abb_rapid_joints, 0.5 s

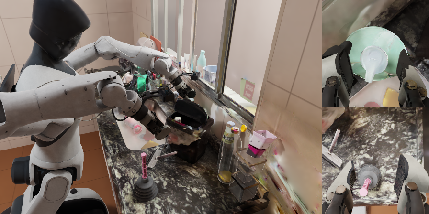R joints -44 44 70 -126 41 14 46, 369 -401 457, 67 0 -75, 0 -100 0, 51. L joints 149 89 -136 -48 -46 -6 -34, 665 -21 338, 52 -40 -75, -61 -79 0, 52. Camera 146 -1028 932, 28 82 -50, 95 -32 0
T_ROB_R: MoveAbsJ [-44.4,44.1,70.0,-125.9,41.0,13.8,46.3], vmax, fine, tool0;
T_ROB_R: g_MoveTo 51.5;
T_ROB_L: MoveAbsJ [149.2,89.0,-136.4,-48.3,-45.5,-5.7,-34.0], vmax, fine, tool0;
T_ROB_L: g_MoveTo 52.5;

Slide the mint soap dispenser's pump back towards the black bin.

T_ROB_R: g_MoveTo 52.4;
T_ROB_L: MoveAbsJ [150.0,89.7,-136.3,-47.1,-45.4,-5.7,-33.9], vmax, fine, tool0;
T_ROB_L: g_MoveTo 0.0;
